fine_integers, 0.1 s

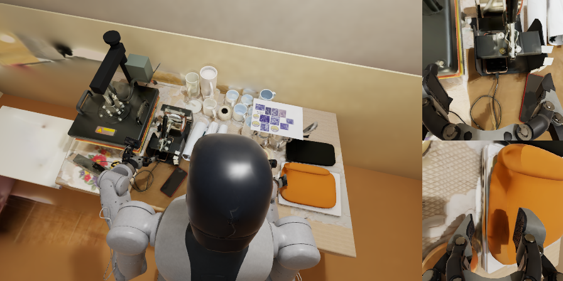R 316 -345 63, 47 -54 -70, -8 -82 57, 56. L 351 354 214, 79 -20 -58, -24 -97 1, 121. Camera -20 19 1212, 42 2 -91, 8 -100 2
31620,-34526,6276,24441,979,6468,5619,35082,35359,21368,26754,-3201,13724,12060

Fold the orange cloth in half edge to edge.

31614,-35016,5697,24425,951,6485,5531,35082,35359,21368,26754,-3201,13724,12060
